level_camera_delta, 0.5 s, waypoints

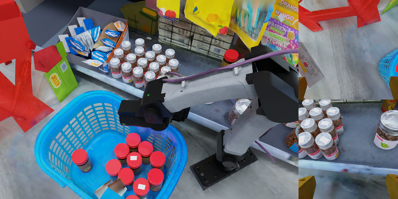R 70 595 422, 26 58 77, 94 4 -35, 77. L -472 412 209, -21 87 45, 91 1 42, 93. Camera 735, 0 82 57, 100 0 0

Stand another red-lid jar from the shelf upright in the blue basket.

R623510586504575494501
